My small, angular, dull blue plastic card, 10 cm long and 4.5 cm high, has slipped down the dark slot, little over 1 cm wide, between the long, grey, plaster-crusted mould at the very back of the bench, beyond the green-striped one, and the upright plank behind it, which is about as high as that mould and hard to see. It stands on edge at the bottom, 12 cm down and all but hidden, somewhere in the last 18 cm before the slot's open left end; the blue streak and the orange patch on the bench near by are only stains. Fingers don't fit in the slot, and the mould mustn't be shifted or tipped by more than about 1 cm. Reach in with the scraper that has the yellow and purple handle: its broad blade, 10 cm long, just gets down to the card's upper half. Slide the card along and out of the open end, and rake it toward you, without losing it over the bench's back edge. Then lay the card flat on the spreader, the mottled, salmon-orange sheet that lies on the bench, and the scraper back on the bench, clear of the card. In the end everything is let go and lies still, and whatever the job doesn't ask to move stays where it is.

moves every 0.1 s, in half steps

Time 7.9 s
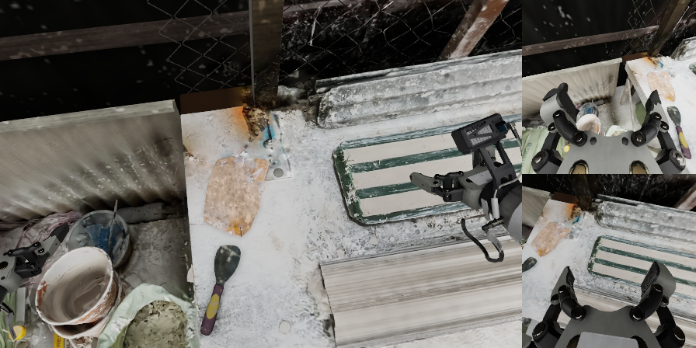C566 R581648324468558575591497541122e617660218 L407644295507528596600501492121e442671183

R481504492496490496500
R462508481491478493500
R448510477487470491491e550452516
R444512475487466489491e560438519
R449516472487466485490
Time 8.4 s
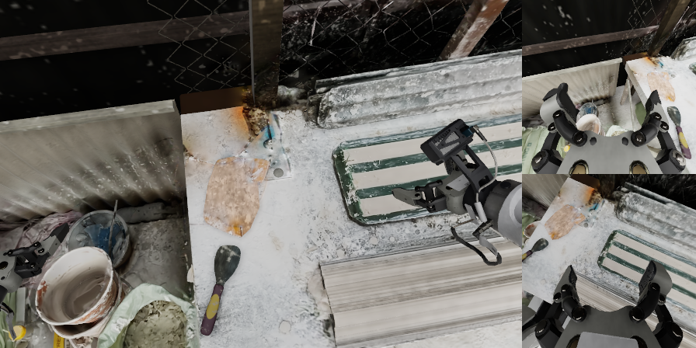C566 R569651318456567560579497562113e624653222 L407644295507528596600501492121e442671183

R445514473487466487494
R441512471487466487492e531444537
R441512471489464487494e532438539
R449516472491464485492
R447516473489466487495
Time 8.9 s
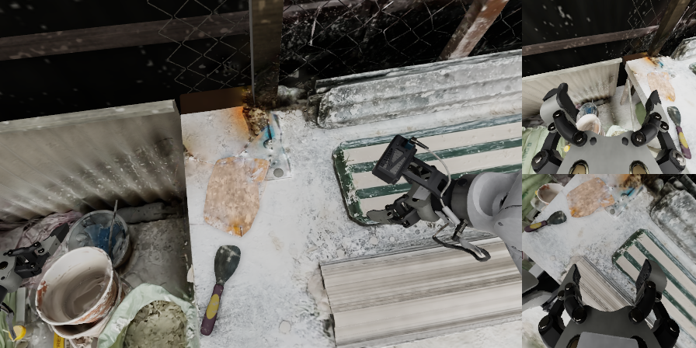C566 R554655310448578536555498584101e628643232 L407644295507528596600501492121e442671183

R441516471491466487492e491472551
R435514472493464489495e487472551
R443516471493464487492
R439516469493462487495
R435516468495462488493e481466554
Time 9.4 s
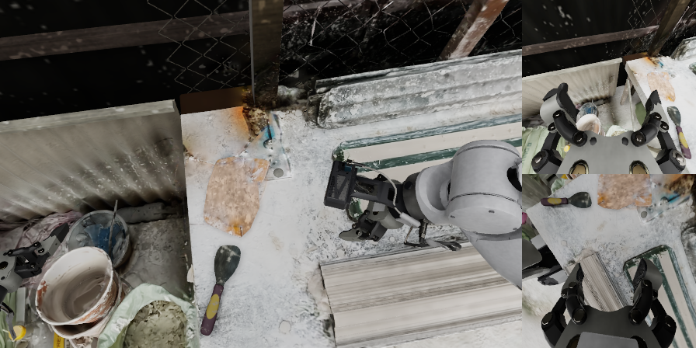C566 R538660301450586512524501597091e622638244 L407644295507528596600501492121e442671183

R439518469497464488495
R464510483499478492500
R462512479501478492495e483478532
R451518472501470488500e474470541
R462512477499478492500
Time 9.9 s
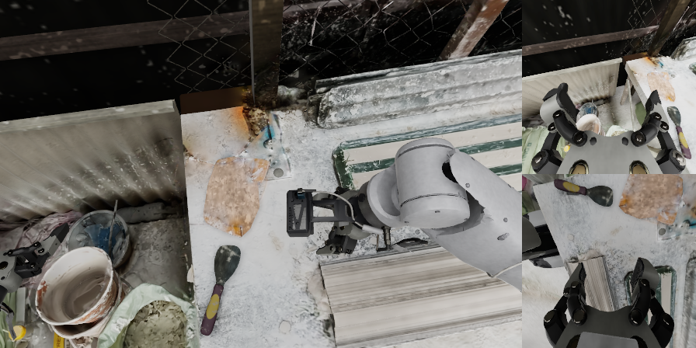C566 R527665294456590500500500600083e617632254 L407644295507528596600501492121e442671183

R462510479503478494500
R451520472505470490500
R460516476501476492500e475474530
R462514477503476492493e471474531
R454520476507470489493
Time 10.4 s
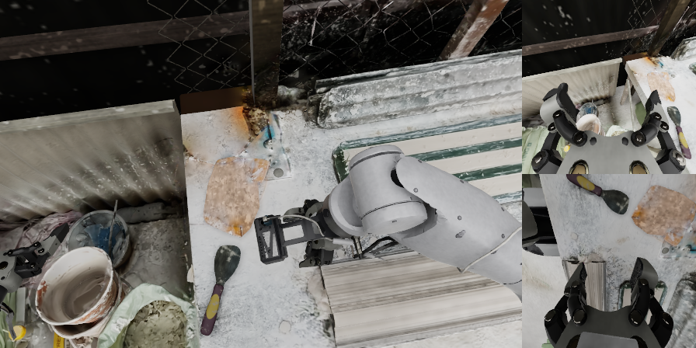C566 R517669288464593493477498597079e609628261 L407644295507528596600501492121e442671183

R462514479503478494495
R462516475503476494500e466478527
R455524472507468489500e453472532
R447528465509462487494
R445526465507462487494
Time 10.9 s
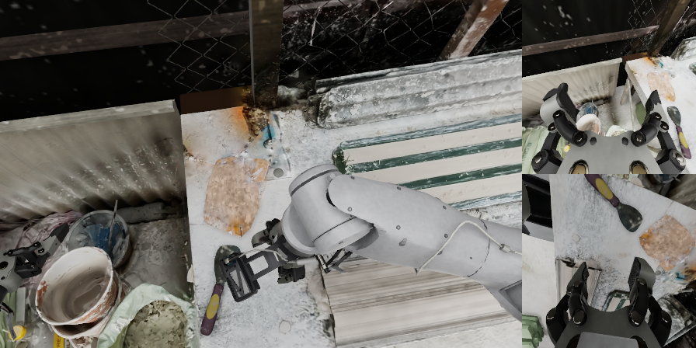C566 R505675281474596490452496587073e597626268 L407644295507528596600501492121e442671183

R444528463507462487493e430478528
R446530463509462489500e430470526
R451530466511462489500
R451530466509462489500
R451530464509462489495
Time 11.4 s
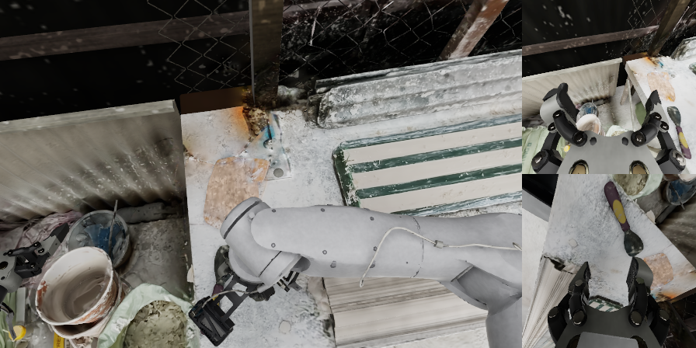C566 R493683272487599490425497566067e579622273 L407644295507528596600501492121e442671183

R451532464509462491495e425472511
R453532464511462491495e424466507
R459528474513464489500
R472518480507478493500
R476516482506482495500
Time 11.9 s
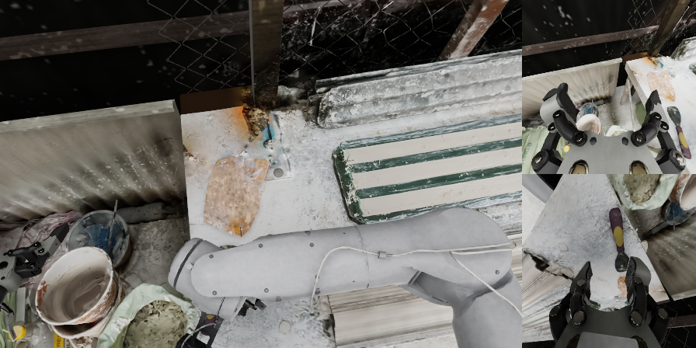C566 R483689265496600496409498542062e564619273 L407644295507528596600501492121e442671183

R478520482506480495500e460472498
R478520478506482495500e458464498
R485512493508484495500
R487510493506486497500
R489508493506490497500
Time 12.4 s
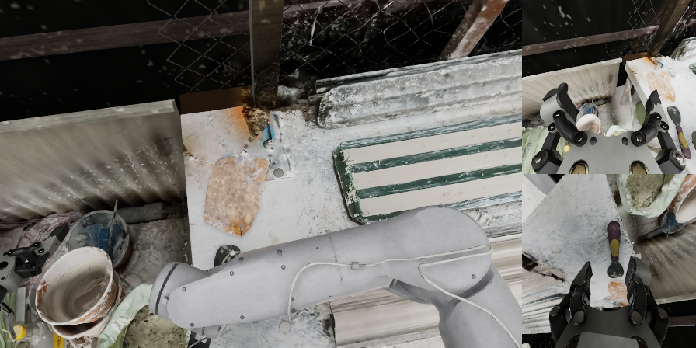C566 R479693261499600500404499529062e555614273 L407644295507528596600501492121e442671183

R489506493504492498500
R490506495502492498500e478470496
R492506499504492498500
R494506501506492497500
R494506497504494500500
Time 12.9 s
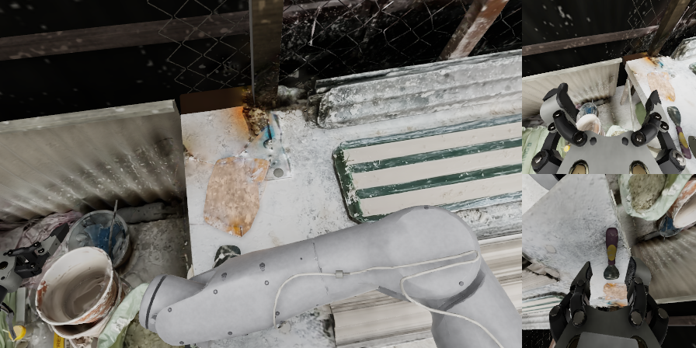C566 R477695259500600502403500522062e551609272 L407644295507528596600501492121e442671183

R496502498
Re494486499
Re494486499
R500500504
hold
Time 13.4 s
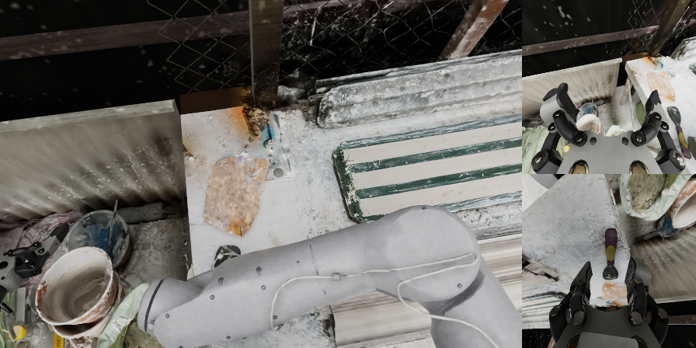C566 R476695259500600503402499522062e549608271 L407644295507528596600501492121e442671183

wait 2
R498524500508500497491
R496544500516502495491
R497540494512502495495
R497532494508500497490e475498488
R498530498506500499491e477494490
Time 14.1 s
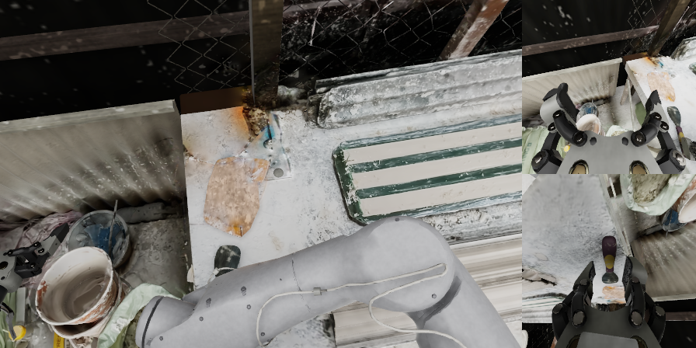C566 R475704259502599512403500523048e544610269 L407644295507528596600501492121e442671183

R500526502506498497494
R500522502506500497500
R500516500
R502512498502500500491
R500512500502500500491
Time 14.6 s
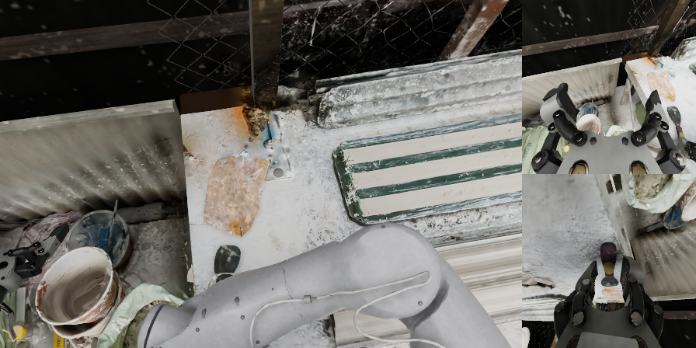C566 R475708259503599515403499523039e541611268 L407644295507528596600501492121e442671183

R500514500502500498494
R500514500e490496495
R502514500e491496495
R502508502
hold
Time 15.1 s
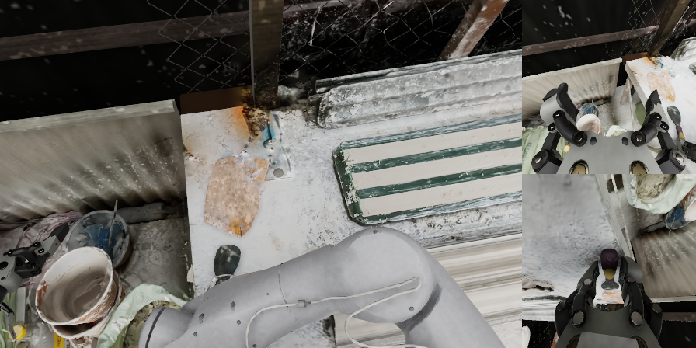C566 R475710259504599516403500523036e540611267 L407644295507528596600501492121e442671183

hold
hold
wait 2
R500500500500500500465
R500500500500500500465
R500500500500500500474
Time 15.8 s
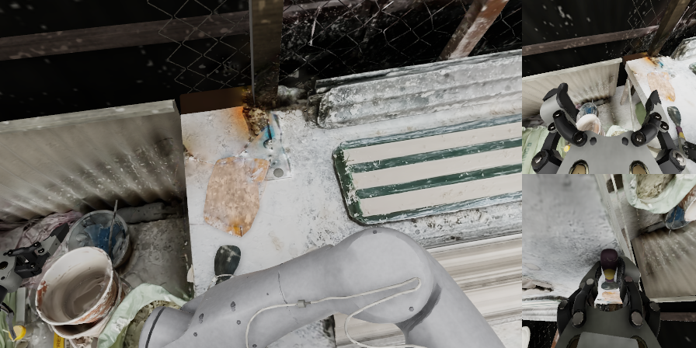C566 R475711259504599516403500523027e540610267 L407644295507528596600501492121e442671183

R500500500500500500474
R500500500500500500474
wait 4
R505472506498508500490
R509444513496518500490
R513422531494526505490
R520416538493532509490
R528426548493536511490
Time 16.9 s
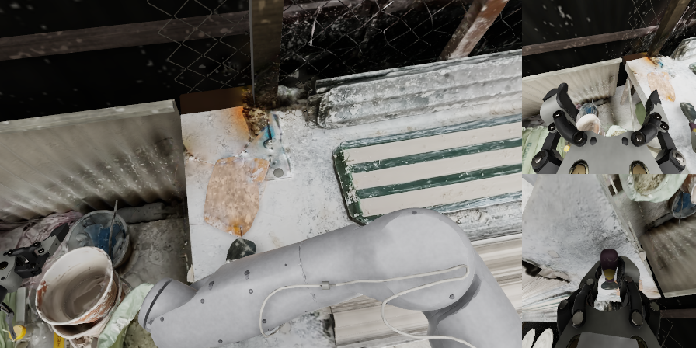C566 R479696263504600509410500543027e548601270 L407644295507528596600501492121e442671183

R533436551491536513490
R537446555491536513490
R539450555489536513490
R541458553489536513490
R541460557491536513490
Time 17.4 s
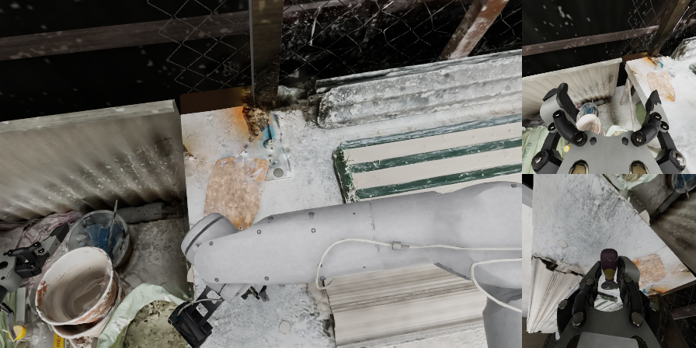C566 R488685276494600500428496569027e566595274 L407644295507528596600501492121e442671183

R527474538495522509490
R527476538495522509490e550504502
R536474541493528511490
R531480537495522509490
R531480537495522509490
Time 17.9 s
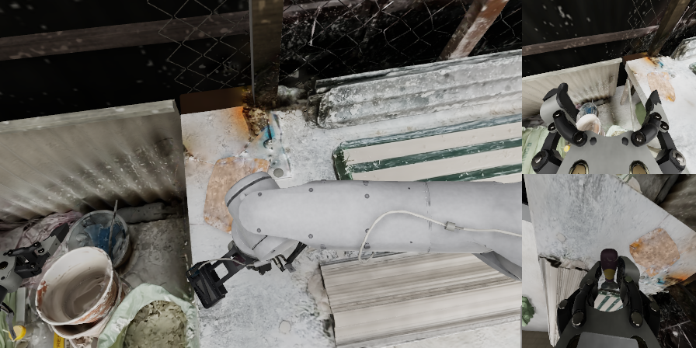C566 R496679285487599497444495583027e579595274 L407644295507528596600501492121e442671183

R536474543493528511490
R532478541495524509490
R532478543495522509490
R537476549493528511490
R534478545495524509490e543510492
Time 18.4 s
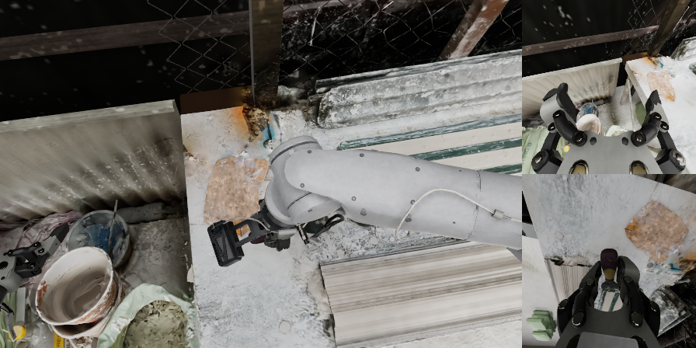C566 R505674296478597495464497593027e590594273 L407644295507528596600501492121e442671183

R534478543497524508490e543514490
R538476547493528511490
R536480545495524509490
R536478545497524508490
R539472549495526510490
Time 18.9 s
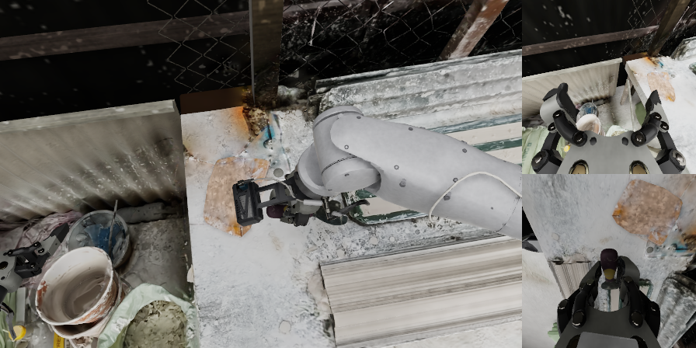C566 R513670306470595496484499599027e599596270 L407644295507528596600501492121e442671183

R537472549497524510490
R537472549499524510490
R539470551499528512490
R534474543499524510490
R534474543501524512490e533514485
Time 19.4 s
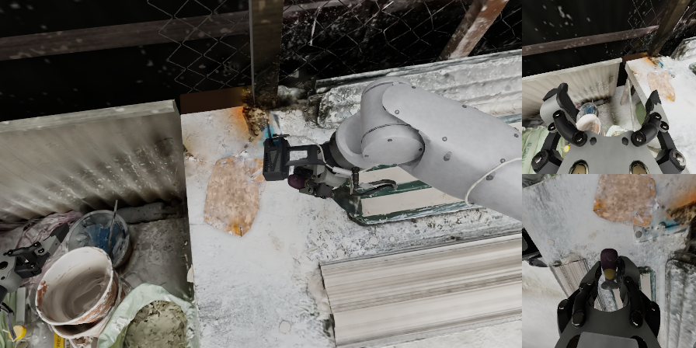C566 R522663318461592502506500600027e607596267 L407644295507528596600501492121e442671183

R537470549501530516490e536516481
R534478539501524512490
R533480537503522512490
R536474547505528516490
R531480535503520512490
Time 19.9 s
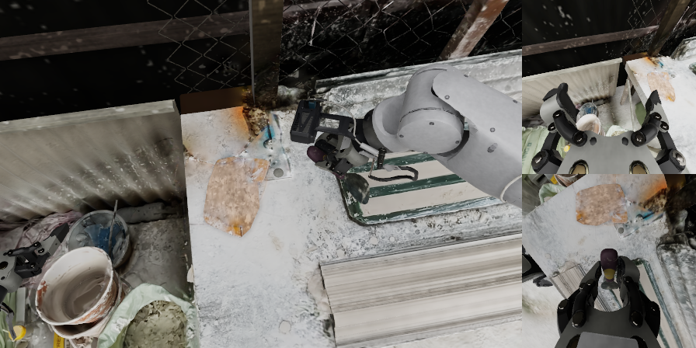C566 R530658329453587514528500596027e614598263 L407644295507528596600501492121e442671183

R531480535505520512490
R536474545507528515490
R531482533505520512490
R529482534505520512490
R536478545507526515490
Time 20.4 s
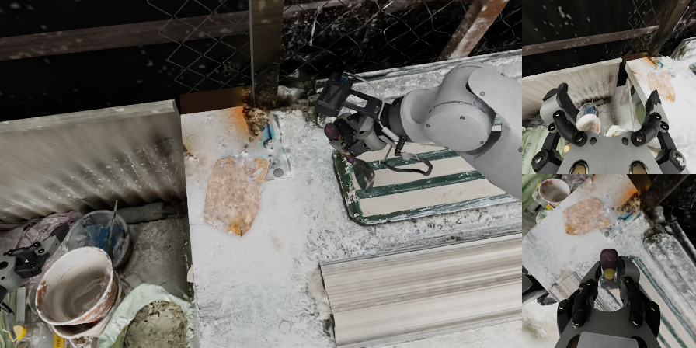C566 R537653338447580529547499588027e619600259 L407644295507528596600501492121e442671183

R531482533507520511490
R531484535507520511490e517518486
R536478545509524515490e519520484
R531484535507520511490
R533486537509520509490
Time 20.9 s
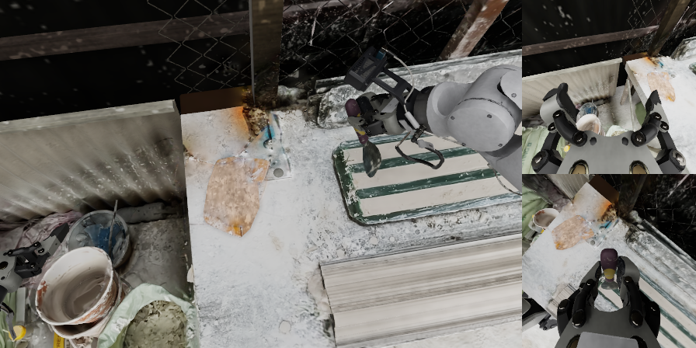C566 R546649349447572544563499577027e623603255 L407644295507528596600501492121e442671183

R536478547511524513490
R533484537509520511490
R536484541509518509490
R541482551511522511490
R538482547511520509490
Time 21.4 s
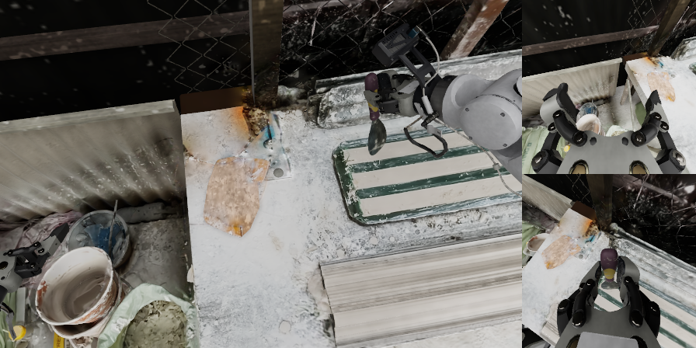C566 R553645359449563559576499565027e625604253 L407644295507528596600501492121e442671183

R538486547511520509490
R539482555513522511490
R537484549513520509490
R534484547513520509490
R537482553513522509490
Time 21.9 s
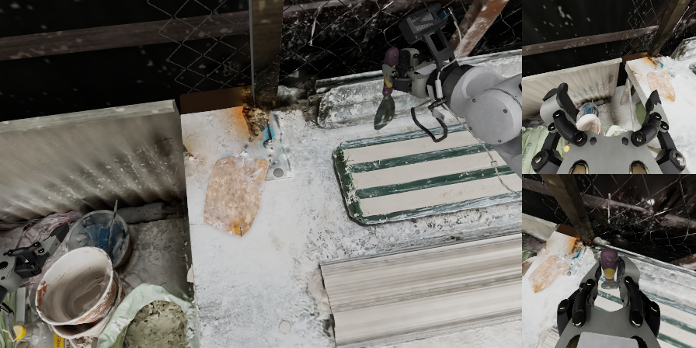C566 R564640373459550576588499548027e625606254 L407644295507528596600501492121e442671183

R532484547511520507490e491520509
R530486547513518507490e489522511
R535488553517520511490
R537492549515520507490
R537496549514516505490
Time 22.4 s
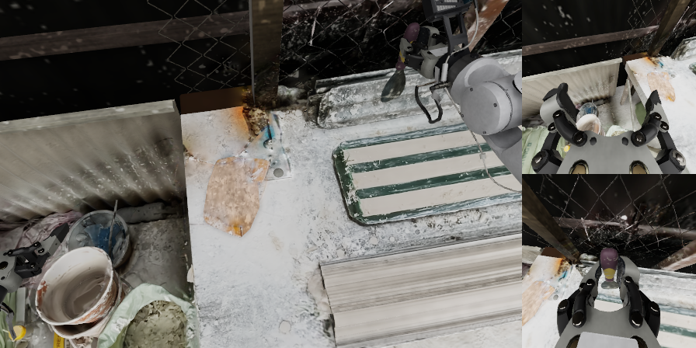C566 R574637386471537588595500532027e621610257 L407644295507528596600501492121e442671183

R539494553517516507490
R543498550517516507490
R525500530510510503490
R520502522508506501490
R522500524510506503490
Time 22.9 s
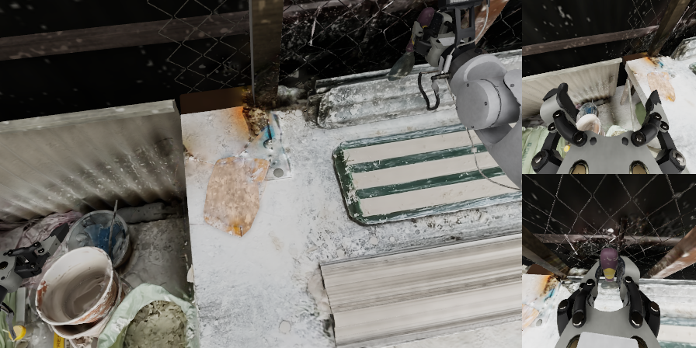C566 R582636396479525594598500522027e617613260 L407644295507528596600501492121e442671183

R526502524508506501490
R518504518506504501490
R513500515506502501490
R511500511506502501490
R511498509
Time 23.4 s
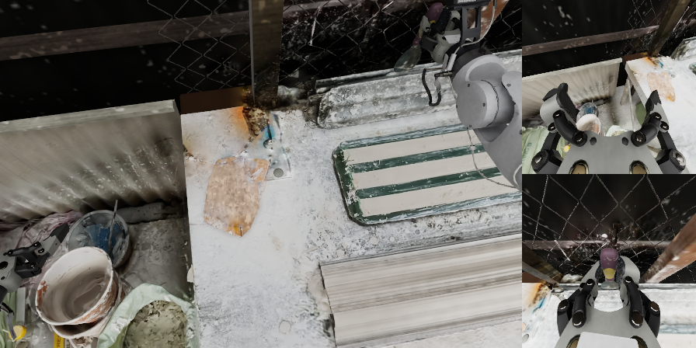C566 R587637400482520596598499519027e614615262 L407644295507528596600501492121e442671183

R507500509504502502490
R507498509
R507500507504502500490
R509498507
R505500506
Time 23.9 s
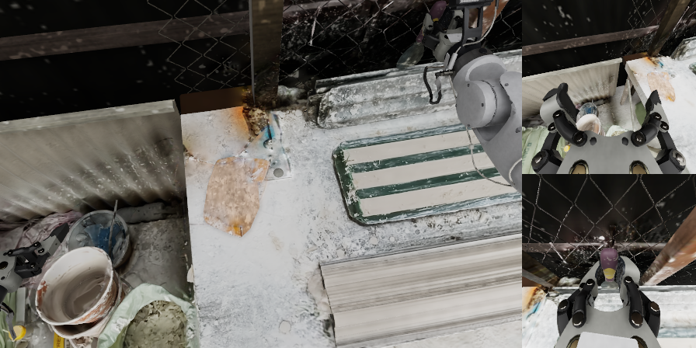C566 R589637402483517597599499517027e613615263 L407644295507528596600501492121e442671183

hold
hold
R498496500
hold
R500512498
R500528496
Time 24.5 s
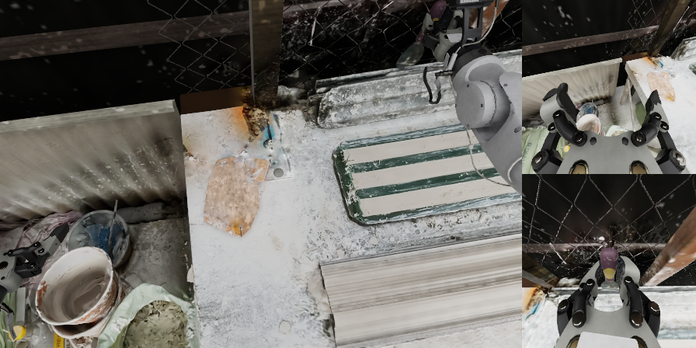C566 R589638402483516597599499517027e612616263 L407644295507528596600501492121e442671183

R500548496
R500556498
R498568500
R498576500
R496576498
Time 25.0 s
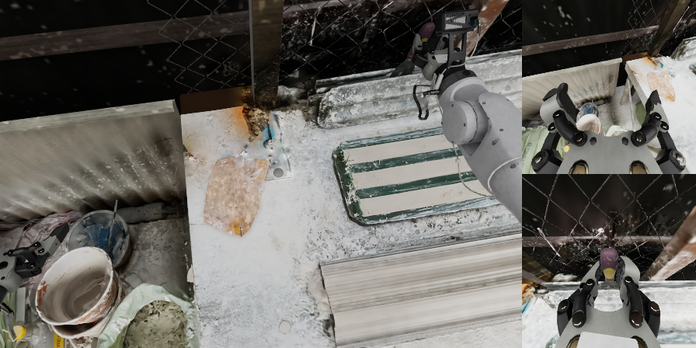C566 R589652402483516597598499517027e609622264 L407644295507528596600501492121e442671183

R494574499
R480556496
R467540493
R455518492
R449506491
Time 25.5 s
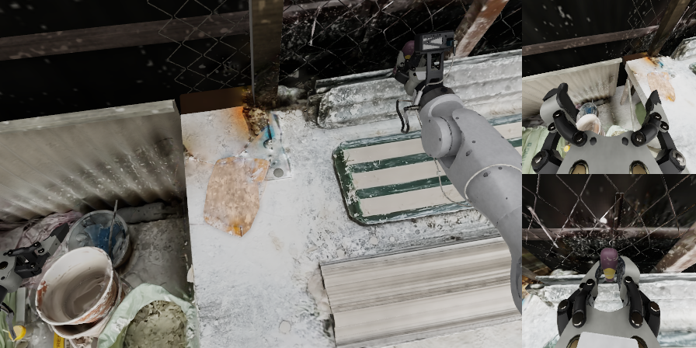C566 R582662400484517597599499517027e605626265 L407644295507528596600501492121e442671183

R447500491
R449500491e496514496
R447502491e494516497
R441502489
R433502488
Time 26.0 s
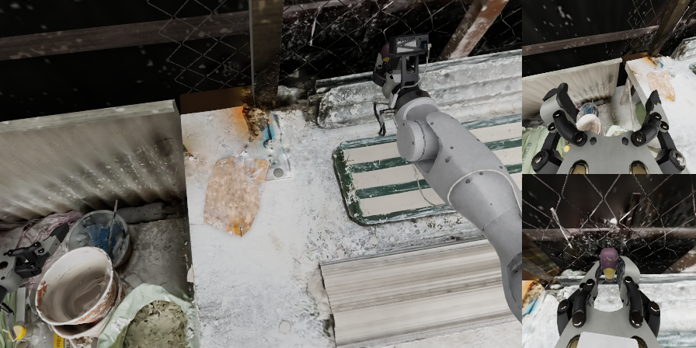C566 R570662398484516597599499516027e603628265 L407644295507528596600501492121e442671183

R433500488
R433502488
R433502488
R430502486
R430502486
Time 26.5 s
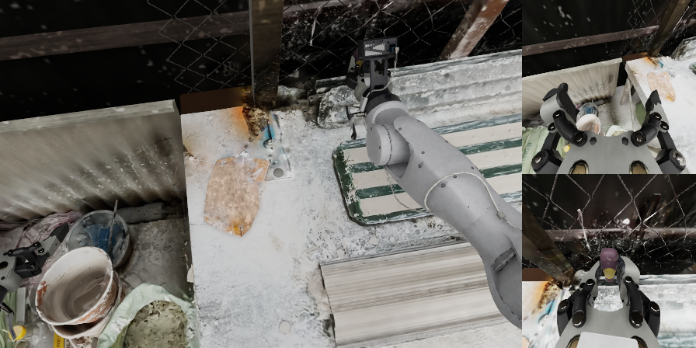C566 R554662396484516597599499516027e599630266 L407644295507528596600501492121e442671183

R433502488
R435502488
R437502488
R437502488e472516502
R461502491e482514500
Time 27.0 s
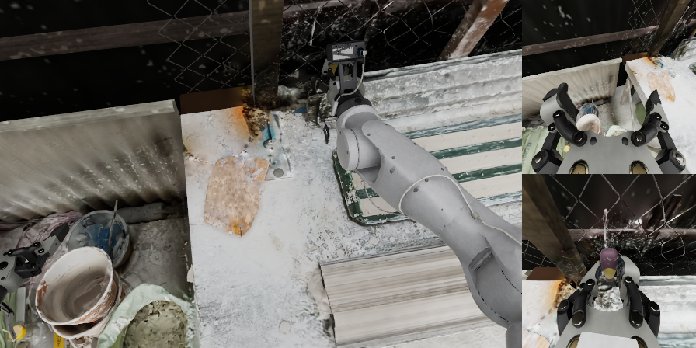C566 R540661393483516597598498517027e593631268 L407644295507528596600501492121e442671183

R465502493
R467502495
R461500493
R477500494
R484502495
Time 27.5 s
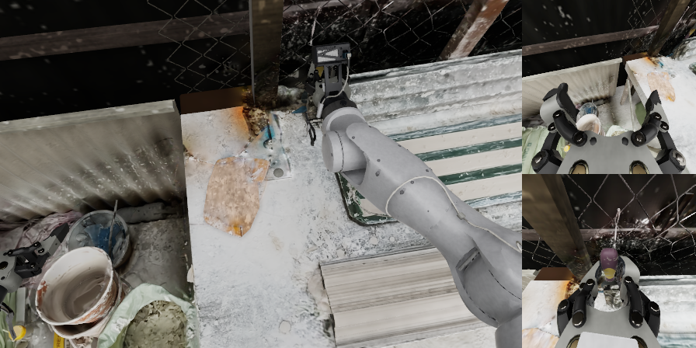C566 R533661392483516597599499517027e589632268 L407644295507528596600501492121e442671183

R482502498
R480502496
R486502497
R488502497
R486500497
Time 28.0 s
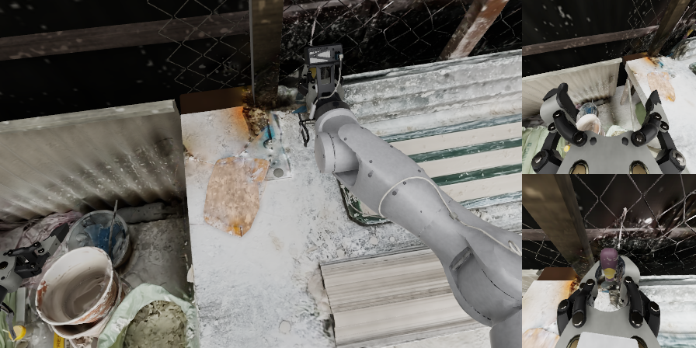C566 R529662391483516597599499517027e587633268 L407644295507528596600501492121e442671183

R486500497
R490500499
R494500499
hold
hold
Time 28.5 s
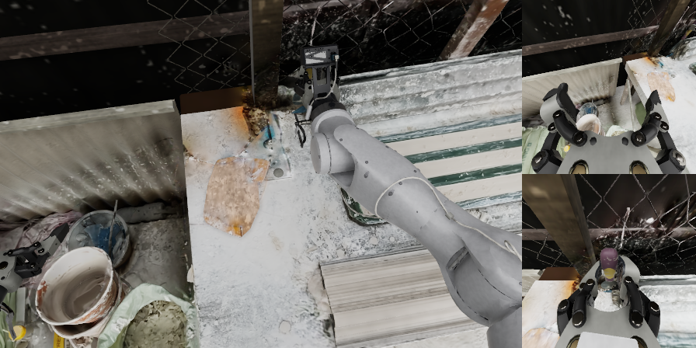C566 R528662391483517597599499517027e587633269 L407644295507528596600501492121e442671183

hold
R502484502498500502490
R507468505
R533466509
R555474511498502500490
R571490512
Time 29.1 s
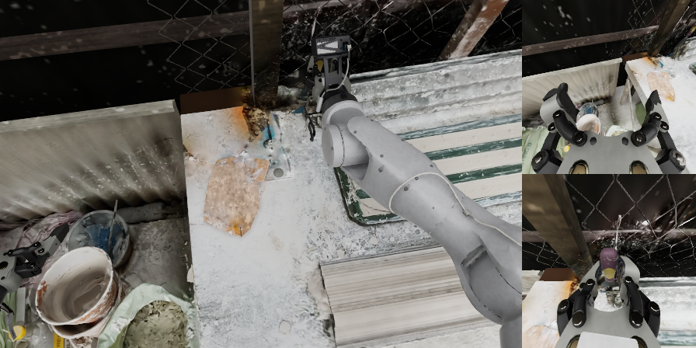C566 R534657392483518597598500517027e591630269 L407644295507528596600501492121e442671183

R573492513498502500490
R571500512
R563500510
R547500508
R537508507
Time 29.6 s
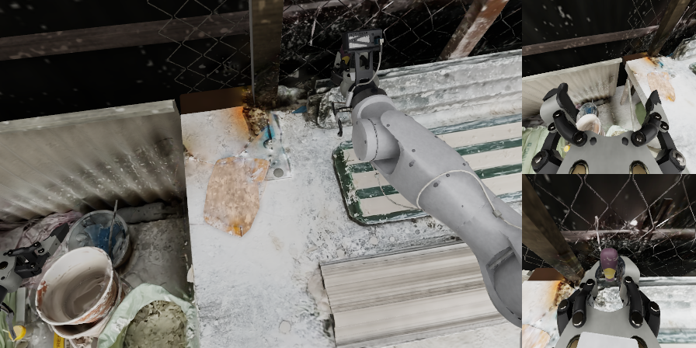C566 R547657394483519597599500517027e598629267 L407644295507528596600501492121e442671183

R531512505
R529516505
R522512504
R514512503
R508512501
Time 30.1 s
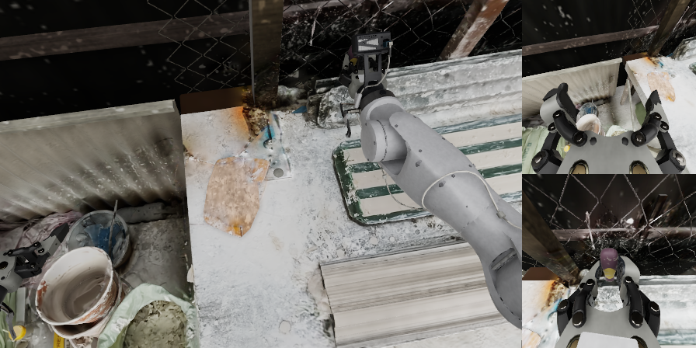C566 R552660395484519597599500517027e599629266 L407644295507528596600501492121e442671183

R506514499
R502514500
R502514500
R502510500
R500506500
